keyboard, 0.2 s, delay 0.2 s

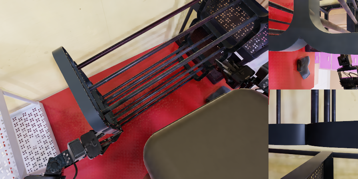R 350 593 293, -52 25 81, 84 0 54, 23. L -66 595 18, 80 34 49, 52 0 -85, 19. Camera 848, 0 96 28, 100 0 0

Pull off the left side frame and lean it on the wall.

R> r1 x23 L> a13 r3 s11 i1 q3 j3 x19
